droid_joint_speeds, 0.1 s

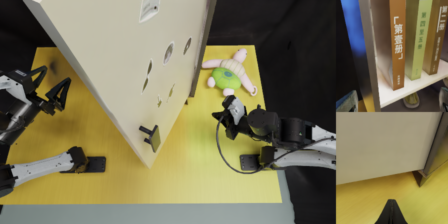R joints 76 48 58 -41 18 14, 117 -146 293, 50 72 -48, 80 -59 -6, 0. L joints -60 42 93 -54 -31 -2, 152 314 508, 88 -47 -4, -47 -88 2, 77. Camera -154 16 1014, 37 0 -93, -1 -100 -1

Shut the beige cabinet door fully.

[0.23, 0.03, -0.10, 0.27, 0.08, -0.05, 1.00, 0.04, -0.22, 0.00, -0.17, 0.13, -0.01, 0.21]
